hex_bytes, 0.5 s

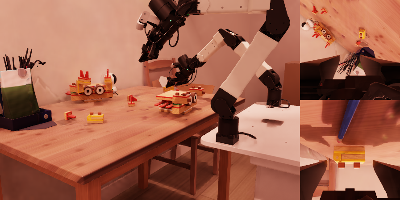R 138 292 1783, -52 64 57, -73 0 -68, 85. L -23 61 1019, -55 64 53, -20 52 -83, 45. Camera 334, 0 21 98, 100 0 0

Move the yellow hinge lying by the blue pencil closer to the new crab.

8127F49A480080080007D8008008008008008007A1
